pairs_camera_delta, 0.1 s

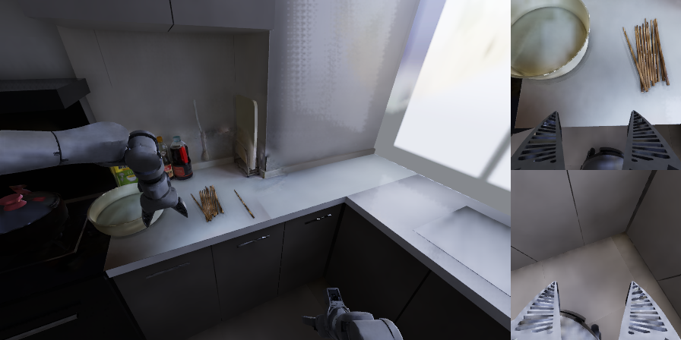R 241 553 765, -1 52 85, 100 -1 2, 118. L -314 175 734, -14 66 74, 92 -18 34, 119. Base. Camera 641, 1 -87 -49

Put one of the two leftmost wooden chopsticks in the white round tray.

R: rotation rx=+0.1 ry=+0.0 rz=+0.0 | L: position x=+0 y=+0 z=+0 grip=-1 | base forward=+10 left=+0 turn_left=-0.9
